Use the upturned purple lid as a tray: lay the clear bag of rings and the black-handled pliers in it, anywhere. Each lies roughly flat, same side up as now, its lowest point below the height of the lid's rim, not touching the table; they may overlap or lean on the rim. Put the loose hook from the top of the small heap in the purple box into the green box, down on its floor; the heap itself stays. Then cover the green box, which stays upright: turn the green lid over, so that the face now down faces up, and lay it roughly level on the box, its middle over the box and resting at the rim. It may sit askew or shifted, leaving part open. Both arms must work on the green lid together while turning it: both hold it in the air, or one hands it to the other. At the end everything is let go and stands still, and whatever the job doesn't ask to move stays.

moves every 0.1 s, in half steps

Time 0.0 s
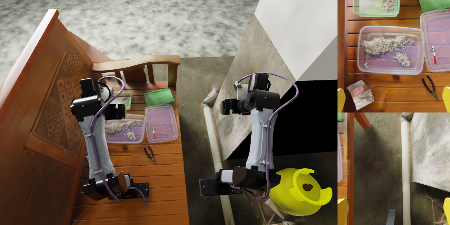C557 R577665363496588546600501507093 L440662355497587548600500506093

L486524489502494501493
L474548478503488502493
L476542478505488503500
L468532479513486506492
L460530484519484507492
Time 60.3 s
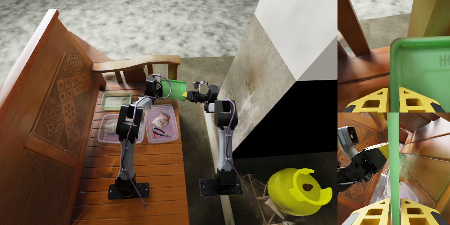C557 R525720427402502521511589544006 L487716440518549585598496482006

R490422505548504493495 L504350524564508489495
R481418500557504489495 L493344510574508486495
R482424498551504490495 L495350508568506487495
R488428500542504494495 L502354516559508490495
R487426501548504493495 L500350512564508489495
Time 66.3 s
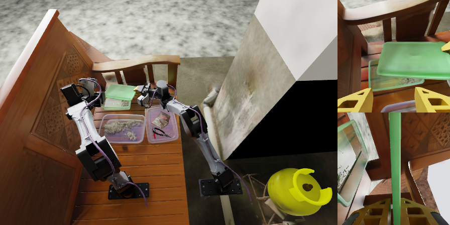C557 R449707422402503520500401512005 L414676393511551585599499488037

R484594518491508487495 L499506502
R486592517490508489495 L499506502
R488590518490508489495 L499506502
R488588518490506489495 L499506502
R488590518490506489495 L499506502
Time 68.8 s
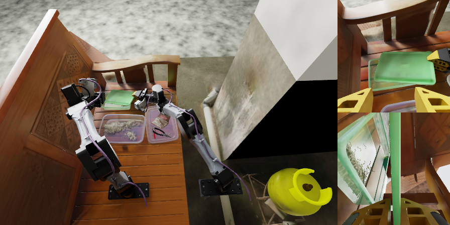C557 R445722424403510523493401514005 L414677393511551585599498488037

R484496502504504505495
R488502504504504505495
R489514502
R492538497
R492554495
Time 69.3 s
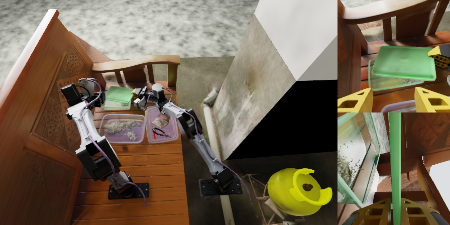C557 R444718426404506526496401511005 L414677393511551585599498488037

R493552493
R492540495
R491532496494500491519
R489534498488500482519
R489546498483500475530
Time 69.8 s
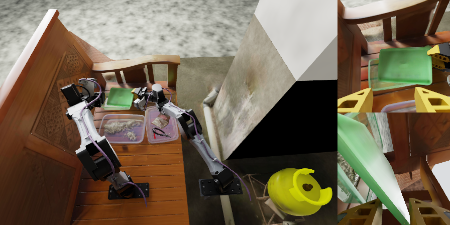C557 R444719426404508526495401513027 L414677393511551585599498488037

R491560496481502471517
R493572493480500468508
R493576488481500474500
R494572487485498479500
R497576486488498482500
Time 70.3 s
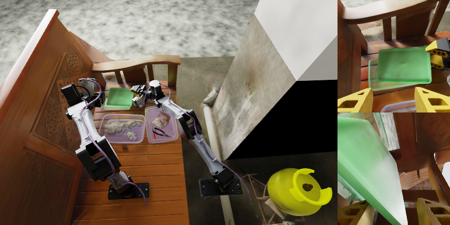C557 R443720427405518526486403518039 L414677393511551585599498488037

R497570486490498486500
R496562488491498487500
R496560488492498490500
R496554488492498490500
R497536491494498494500
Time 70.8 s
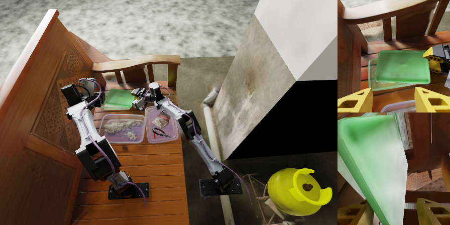C557 R443726426406523525482404521039 L414677393511551585599498488037

R498512496
R500496500
R501490503
R501490503
R501490503
R501490503
R501492503
R501492503
R501492503
R501494503
R501494503
R501496503
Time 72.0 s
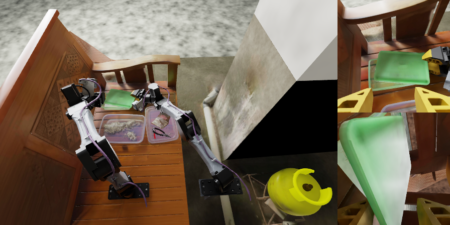C557 R443728425406525524480405522039 L414677393511551585599498488037

R502496501
hold
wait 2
R514496497496502502500
R529492492492502502500
R544478488486506503500
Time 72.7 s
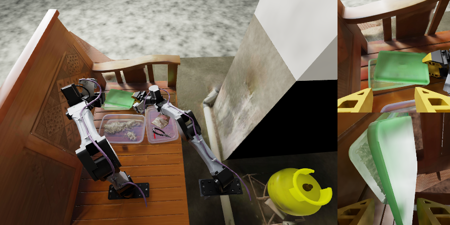C557 R444732423407526524480405525039 L414677393511551585599498488037

R551440490483508508500
R560412496476514511500
R564384501476520515500
R564356501474526519500
R562340500474528521500
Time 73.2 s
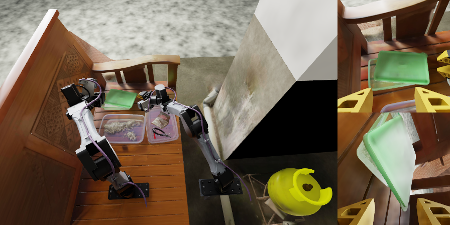C557 R455724420409530528485412544039 L414677393511551585599498488037

R543370504484522518500
R526412507491514513500
R516456508496508507500
R516482505493506503500
R515484503496506502500
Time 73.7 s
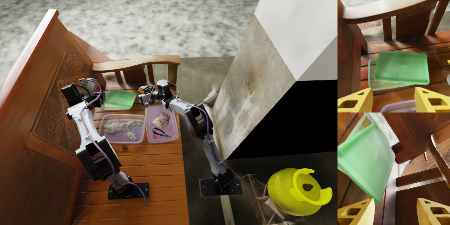C557 R457712420409525532493413549039 L414677393511551585599498488037

R515484503
R514478504
R508466505
R505464503505500503500
R500476500
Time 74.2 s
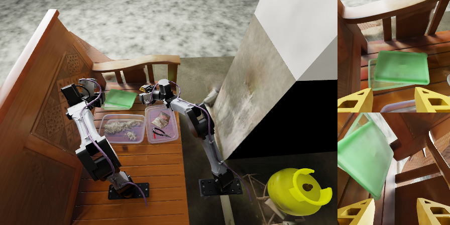C557 R459710421409525534495413550039 L414677393511551585599498488037

R497494498
R497508498
R497510498
R498510499
R498510499
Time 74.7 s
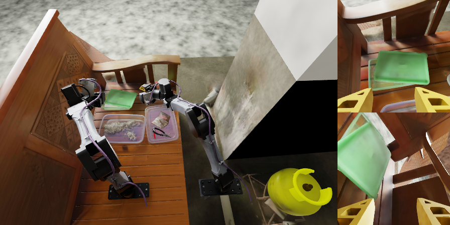C557 R459709421409524534495413549039 L414677393511551585599498488037

R498510499
R498508499
R498510499
R498508499
R498508499
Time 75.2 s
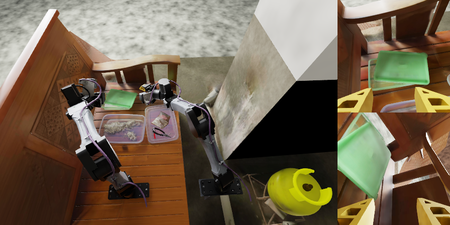C557 R459709421409524534495413549039 L414677393511551585599498488037

R498508499
R498508499
R498508499
R498508499
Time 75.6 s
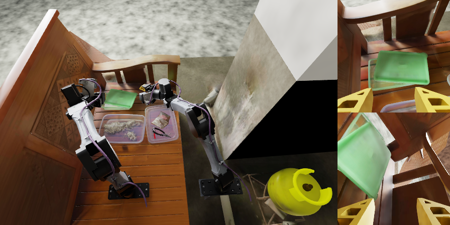C557 R459709421409524534495413549039 L414677393511551585599498488037

R498508499
R498508499
R498508499
R498508499
R498508499
R498506499
done
